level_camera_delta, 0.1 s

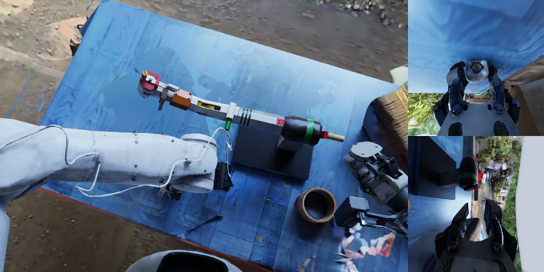R 311 656 174, -52 28 81, 9 -92 38, 35. L -79 837 145, -25 97 3, -10 0 -100, 48. Camera 857, 0 95 31, 100 0 0

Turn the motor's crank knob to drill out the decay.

R500500500500500500499 L491484497500498495455
